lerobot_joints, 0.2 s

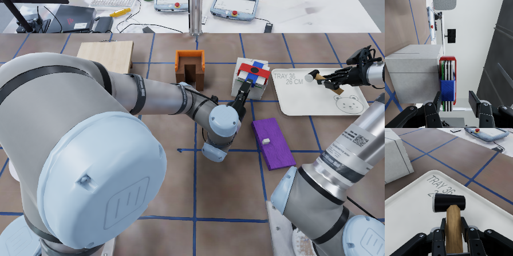R joints 45 -44 74 55 45 93, 618 -543 70, 53 45 -72, 68 -73 4, 25. L joints -134 -124 -102 -133 -105 90, 514 -194 145, 89 -46 0, 0 0 100, 47. Camera 4 -2 725, 49 2 -87, 2 -100 -1
{"right_j1.pos": 44.6, "right_j2.pos": -43.8, "right_j3.pos": 74.3, "right_j4.pos": 54.9, "right_j5.pos": 45.0, "right_j6.pos": 92.7, "right_grip.pos": 31, "left_j1.pos": -133.8, "left_j2.pos": -124.2, "left_j3.pos": -102.3, "left_j4.pos": -133.4, "left_j5.pos": -105.2, "left_j6.pos": 89.8, "left_grip.pos": 57}

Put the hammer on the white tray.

{"right_j1.pos": 44.7, "right_j2.pos": -42.3, "right_j3.pos": 74.8, "right_j4.pos": 52.9, "right_j5.pos": 45.0, "right_j6.pos": 92.7, "right_grip.pos": 0, "left_j1.pos": -133.8, "left_j2.pos": -124.2, "left_j3.pos": -102.3, "left_j4.pos": -133.4, "left_j5.pos": -105.2, "left_j6.pos": 89.8, "left_grip.pos": 57}
